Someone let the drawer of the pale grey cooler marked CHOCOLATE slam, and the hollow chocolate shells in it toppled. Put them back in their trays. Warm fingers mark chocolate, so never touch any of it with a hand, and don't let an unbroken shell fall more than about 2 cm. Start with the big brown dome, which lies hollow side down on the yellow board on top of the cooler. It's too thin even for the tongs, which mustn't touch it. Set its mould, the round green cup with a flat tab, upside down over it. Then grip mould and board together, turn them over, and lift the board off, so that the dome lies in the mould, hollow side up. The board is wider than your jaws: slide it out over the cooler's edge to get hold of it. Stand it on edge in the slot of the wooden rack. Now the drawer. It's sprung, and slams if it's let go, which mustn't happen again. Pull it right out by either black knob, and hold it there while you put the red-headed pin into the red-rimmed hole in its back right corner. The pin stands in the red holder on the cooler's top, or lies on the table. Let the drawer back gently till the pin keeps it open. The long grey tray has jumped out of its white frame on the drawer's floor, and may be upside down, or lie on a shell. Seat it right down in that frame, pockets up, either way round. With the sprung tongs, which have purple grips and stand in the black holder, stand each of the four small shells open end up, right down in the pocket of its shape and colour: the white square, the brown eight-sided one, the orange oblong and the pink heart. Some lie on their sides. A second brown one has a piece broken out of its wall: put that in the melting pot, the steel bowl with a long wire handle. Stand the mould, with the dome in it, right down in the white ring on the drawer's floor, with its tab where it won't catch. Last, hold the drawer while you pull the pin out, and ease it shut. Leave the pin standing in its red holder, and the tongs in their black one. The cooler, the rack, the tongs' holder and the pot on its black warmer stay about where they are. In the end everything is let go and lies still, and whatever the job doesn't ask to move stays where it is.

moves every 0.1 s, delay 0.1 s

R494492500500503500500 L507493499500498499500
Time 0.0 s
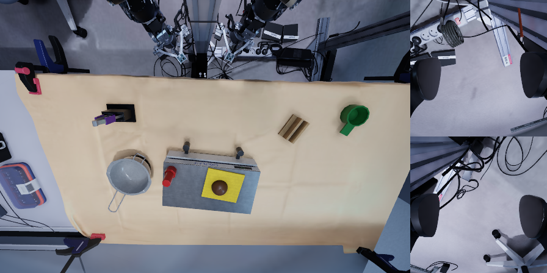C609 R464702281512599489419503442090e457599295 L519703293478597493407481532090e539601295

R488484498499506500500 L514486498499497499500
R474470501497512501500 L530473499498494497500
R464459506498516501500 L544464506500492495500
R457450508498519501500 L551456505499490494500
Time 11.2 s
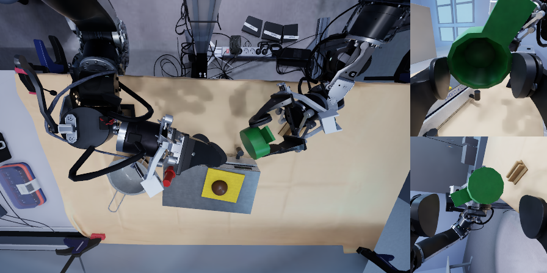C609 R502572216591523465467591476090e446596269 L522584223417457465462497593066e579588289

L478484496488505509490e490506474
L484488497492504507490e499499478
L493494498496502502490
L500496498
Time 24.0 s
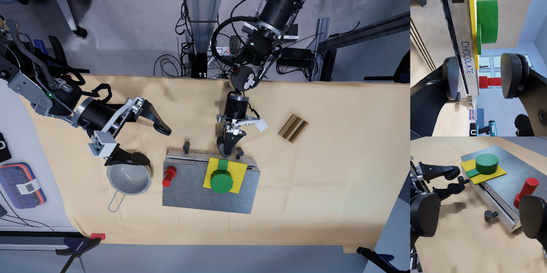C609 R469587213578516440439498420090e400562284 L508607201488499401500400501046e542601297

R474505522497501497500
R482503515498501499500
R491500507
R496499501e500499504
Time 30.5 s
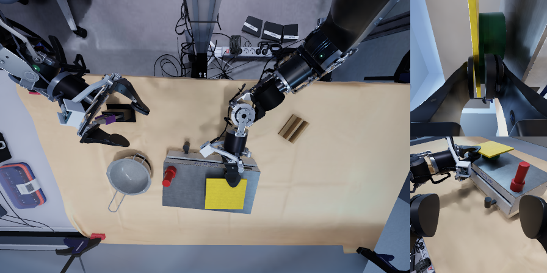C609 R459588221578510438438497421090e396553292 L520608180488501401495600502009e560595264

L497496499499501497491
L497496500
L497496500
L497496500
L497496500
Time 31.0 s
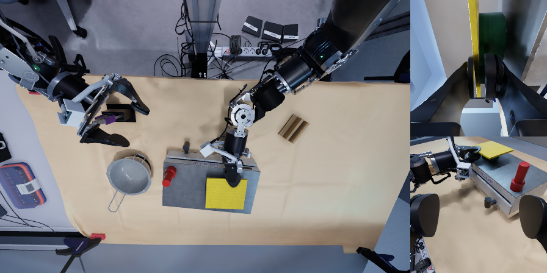C609 R459588221578510438438497421090e396553292 L520609179488502401498600502009e560595264

L498497500
L499497500
hold
hold
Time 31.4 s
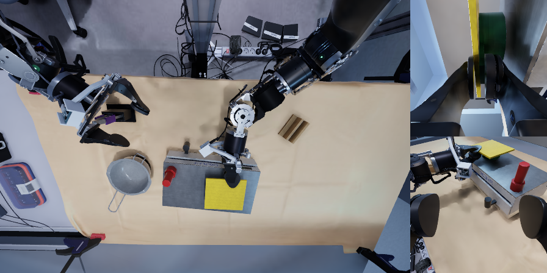C609 R459588221578510438438497421090e396553292 L519608179487501401499600501009e560595264

hold
hold
L500503500
L500506500
L499508500
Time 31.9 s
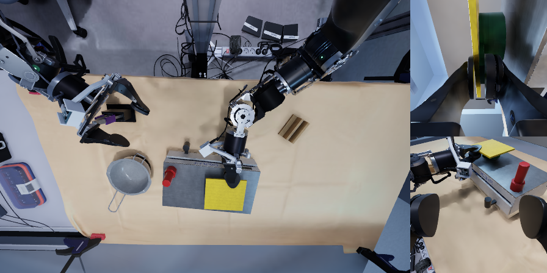C609 R459588221578510438438497421090e396553292 L520608179487500401499600501009e560595264

L499510500
L498507501500500500514
L497504501500501501514
L497502502501501501511
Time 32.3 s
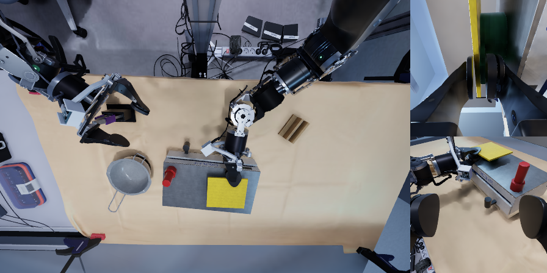C609 R459588221578510438438497421090e396553292 L521610179488500401500600500016e559595264

L498504502
L499504501
L499504501
L499503501
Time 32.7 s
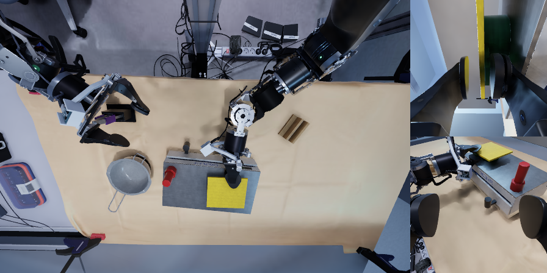C609 R459588221578510438438497421090e396553292 L520609179488499401499600499022e559595263

L491503503
L484502505
L473500507500499501500
L468499506500497501500
L471500504501497501500
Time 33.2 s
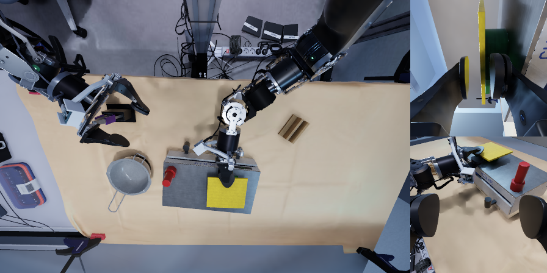C609 R459588221578510438438497421090e396553292 L514609180489499401499600499022e555596263

L477499502501497502500
L489499501
L494499500
hold
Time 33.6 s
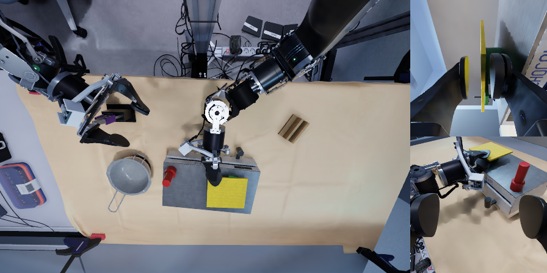C609 R459588221578510438438497421090e396553292 L507609181492500400497600500022e547597262

hold
hold
hold
L500500500500500499478
L500500501500500500478
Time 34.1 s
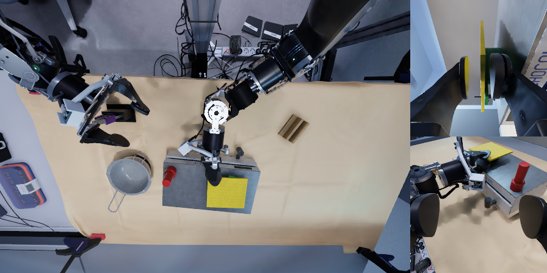C609 R459588221578510438438497421090e396553292 L506609181492500400497600500016e547597262

L500500501500500500490
hold
hold
hold
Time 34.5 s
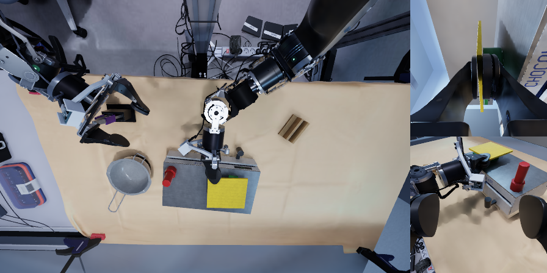C609 R459588221578510438438497421090e396553292 L506609181492500400498600501004e547597262

L501491500
L501482500
L516476508502502510496
L534476516505504519496
L552483522507505525496
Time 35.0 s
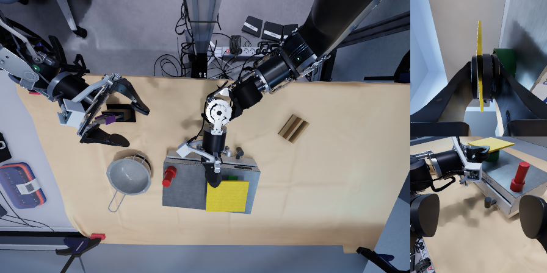C609 R459588221578510438438497421090e396553292 L508602183489502401488599503004e552597264

L558495527509506526496
L561502529510506526496
L560506529510506526496
L560507529510506525496
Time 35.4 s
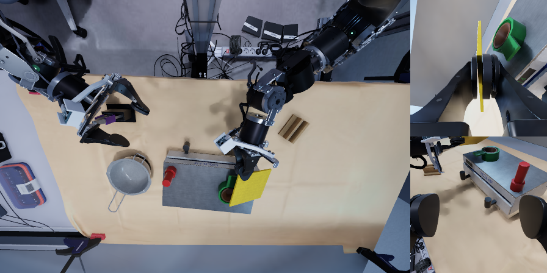C609 R459588221578510438438497421090e396553292 L525599193477506403450585517004e573591276

L561507529510506524496
L561506530510507524496
L560506530510507524496
L561508530511506524496
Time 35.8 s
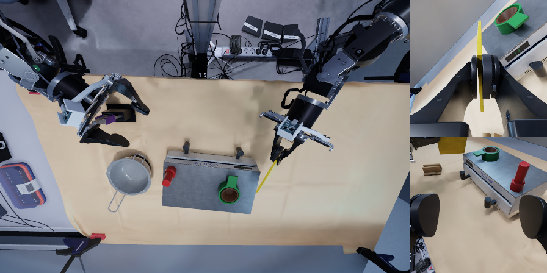C609 R459588221578510438438497421090e396553292 L543599204463505407423554534004e593574289

L560508530511506524496
L557508528511506523496
L554508526511506522496
L542513520508504517496
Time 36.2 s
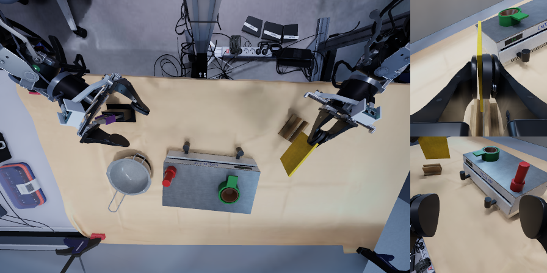C609 R459588221578510438438497421090e396553292 L563599216452501413414516548004e602557295

L533518514505502511496
L517518506502500506496
L506517501
L500506498
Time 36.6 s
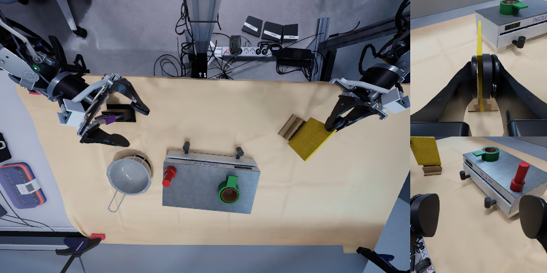C609 R459588221578510438438497421090e396553292 L573606222448502414414500552004e602556295

L500501498
L500498498
hold
hold
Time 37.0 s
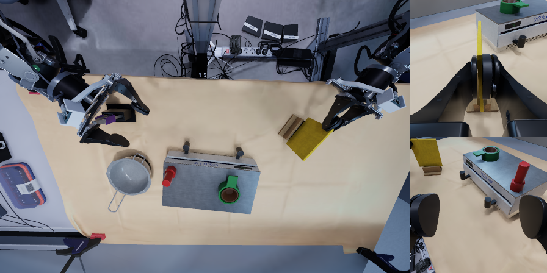C609 R459588221578510438438497421090e396553292 L573607222449501414414500551004e601559296

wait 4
L502503502498499502496
L504506505497498504496
L502512504498498503496
L500515501
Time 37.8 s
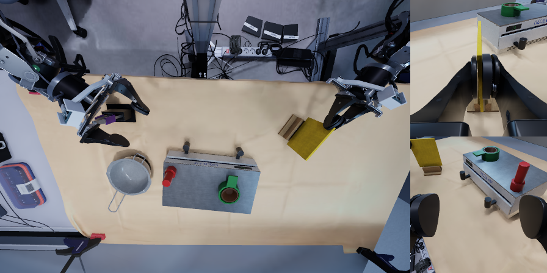C609 R459588221578510438438497421090e396553292 L574609223450496414414499550004e600562296

L499514499
L500511498
L500506499
L500502499
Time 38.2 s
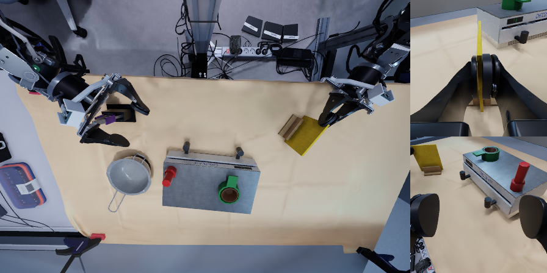C609 R459588221578510438438497421090e396553292 L574614223450496413413499550004e597567296

hold
hold
hold
R502501495502504501500 L500500500500500500536
R504502490503508501500 L500500500500500500536
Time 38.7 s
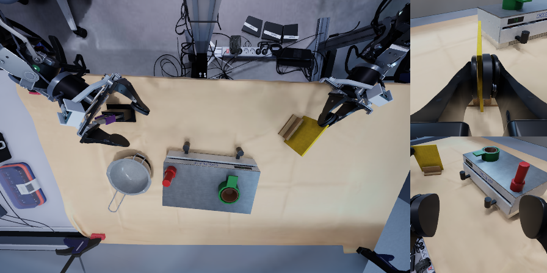C609 R459589221577511438437497422090e396554292 L574614223451495413413499550008e597567296

R509502481505515501490 L504501507500500500527
R512503474508521502490 L508501514500500500507
R517502470509524501485 L505505527503499498500
R520501467509526501490 L500508537506498496500
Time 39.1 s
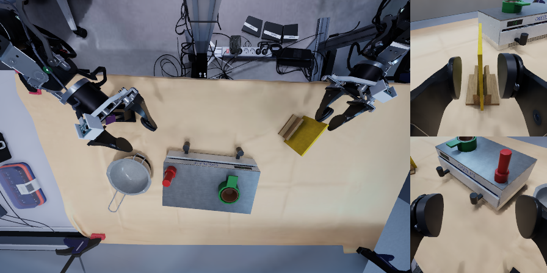C609 R460592213558523422420500440078e400562291 L575614225451494413413499549039e597566297

R522499464509527501486 L476509537511496494500
R525496463508526500490 L455511534514494492500
R525495463507524500487 L442511517517493494505
R525495465506523500491e571543455 L442512500517491496505
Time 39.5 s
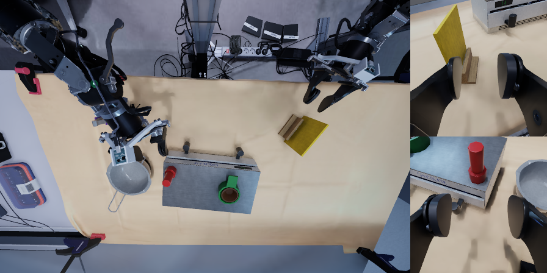C609 R464596200521540411403500477060e415581279 L564617237458511410410503543040e598561303

R521497469505519500490e573537468 L447506475513490499505
R520500476506517497494 L451503459510490501500
R514501484505512498495 L455499447507490500500
R509497487502508499500e537508490 L453497444507490501500
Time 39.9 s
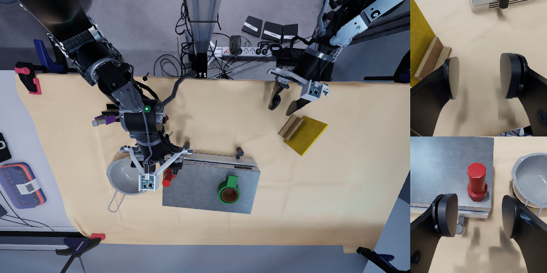C609 R470596190496548412400497503049e437593266 L545623229473535410405502530045e592571303

R505499494501504499500e528508501 L455495447506491502500
R504501498 L456494449504492502500
R502503501 L463495457504493502500e451538467
Re515506508 L469496464504494502500e452530475
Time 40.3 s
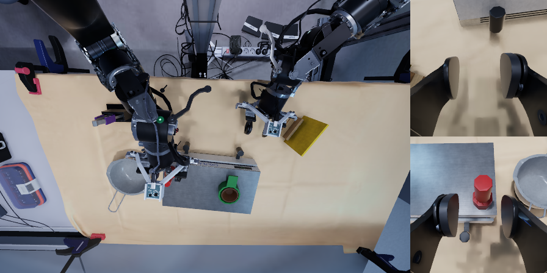C609 R472595187491549413400498509047e447595265 L530624211484546413402501518045e578588290

Re519507510 L479497475502494502500
R502503502 L484498484502497502500
L492499492
Re509502504 L497499497e490504501
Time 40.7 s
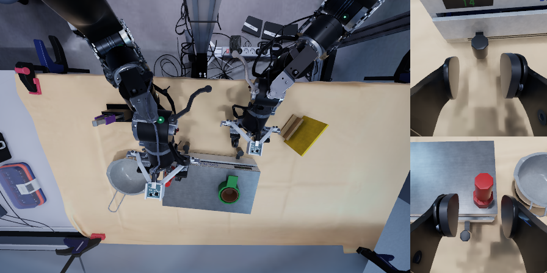C609 R472595188492549413400499509047e450596267 L522623203488549414401499513045e566596283

Re509503504 Le492504505
hold
L500504503
L501502501
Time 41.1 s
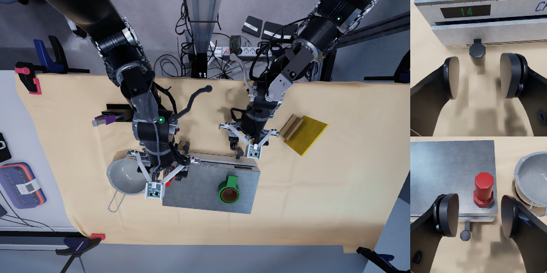C609 R472596188491549414400499509047e452597267 L522622201488548413401499513045e564597282

L501502501
hold
hold
hold
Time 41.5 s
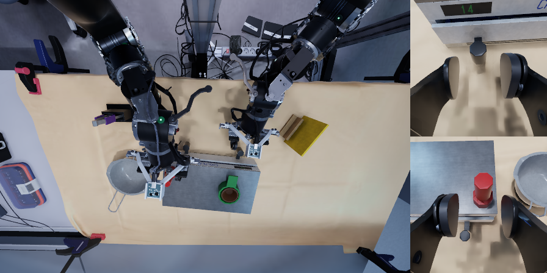C609 R472596188491549414400498509047e452597268 L522623201489549413401499512045e564597283

hold
R499504494 L499504496
R498508489 L499508491
R498512484 L498511485
R497512480e508499494 L498511481e481506494
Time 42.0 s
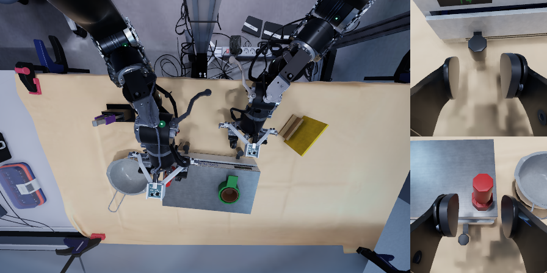C609 R471598185491550414400498509047e453597267 L522626201489551415401500513045e562597282

R497510482e508499494 L498508483e481506495
R499508487 L498506487
R501503492 L497502492
R501499496 L499498495
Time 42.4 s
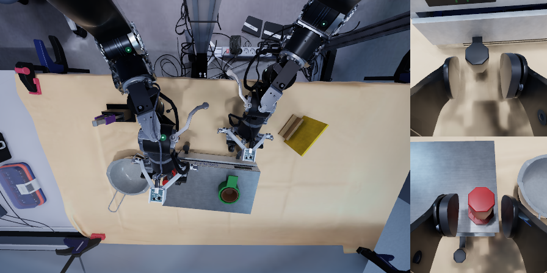C609 R470602179491550414400498509047e454596266 L521631196489551415401499512045e558599281

R501498498500499499463 L499496497498499500463
R501498499500499500463 L500497497498499500463
R500498499499500500477 L500498498499500500477
R501498499499500500488 L498498498499501500489
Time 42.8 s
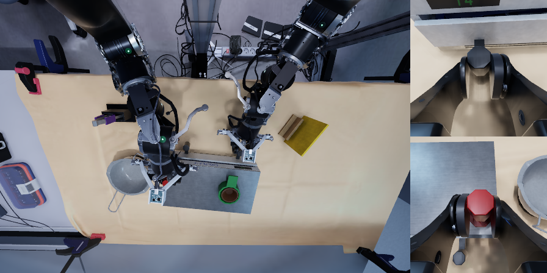C609 R470603179491550414400498509022e454596265 L522631195490550414401499511020e557599280

R501499499500500500488 L498498498499501500489
R501499499500500500489 L498498498499501500489
R501495499 L499498506
R501491499 L500498515
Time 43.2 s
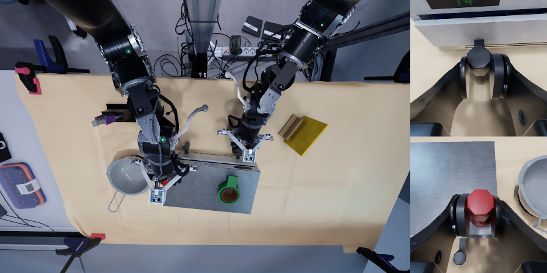C609 R470602179491550414400498509022e454596265 L522631195490550414401499511021e557599281

R501484500 L502496527
R500478500 L503496536
R504479513 L504496541
R507483528 L504496542e504493544
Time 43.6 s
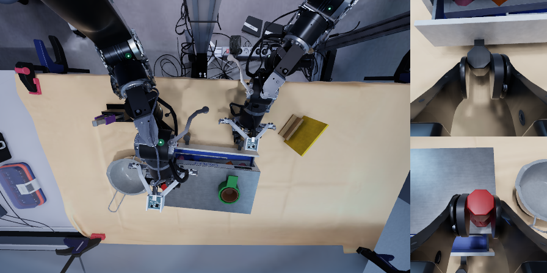C609 R470597180491550414400498509022e454596264 L523631205490550414401499511021e559598289

R508509533 L504497542e502491545
R507533532 L504497543
R504544522 L505497540
R501543512503500500490e506506530 L504497538
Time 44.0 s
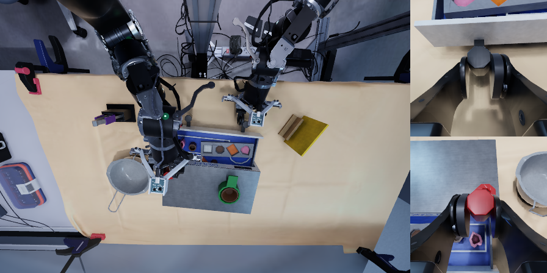C609 R473599189491547412400498509022e455598272 L524631221490550414401499511021e561595304

R499532506e508503520 L503497528e499488530
R499524505 L502497520e495491524
R499513503 L502497510
R499506502 L501497504
